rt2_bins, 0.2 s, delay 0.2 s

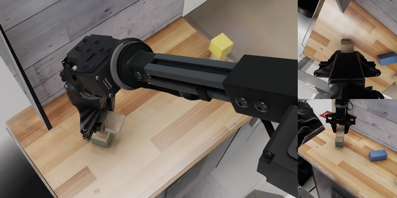R 302 61 85, 2 1 -100, 52 -86 0, 28. Camera 94 157 568, 34 -31 -89, -67 -75 1

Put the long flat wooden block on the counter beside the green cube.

0 103 123 116 127 131 127 168
